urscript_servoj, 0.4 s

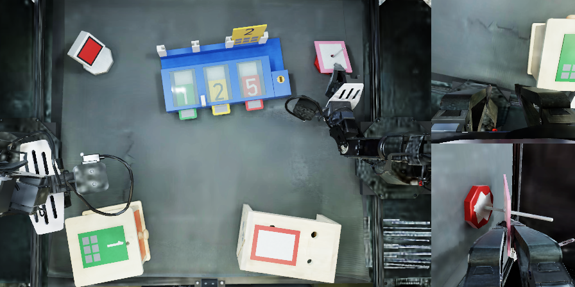R joints -8 5 70 -91 64 75, 219 -311 65, 91 0 -42, 42 0 91, 3. L joints -14 -29 32 0 86 -26, -46 283 205, -1 0 -100, -98 -20 0, 29. Camera -1 1 853, 5 -2 -100, 0 -100 2
servoj([-0.1377, 0.0916, 1.2215, -1.5810, 1.1210, 1.3034]) # right
rq_move(244) # right
servoj([-0.2398, -0.5144, 0.5571, 0.0021, 1.5074, -0.4554]) # left
rq_move(136) # left

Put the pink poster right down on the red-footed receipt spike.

servoj([-0.1272, 0.1615, 1.2254, -1.6078, 1.1342, 1.3869]) # right
rq_move(255) # right
